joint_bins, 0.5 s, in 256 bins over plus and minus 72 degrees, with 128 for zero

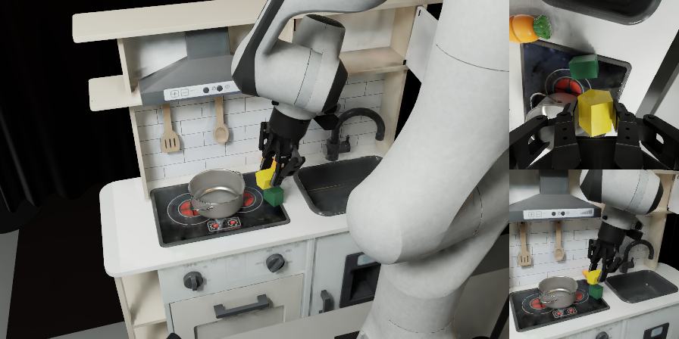R joints 13 -2 -3 -156 36 155 9, 403 93 105, 5 26 -96, -97 -23 -11, 35. Camera -401 340 738, 78 -20 -60, -26 -97 -1

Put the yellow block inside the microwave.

116 112 139 126 59 119 186 0
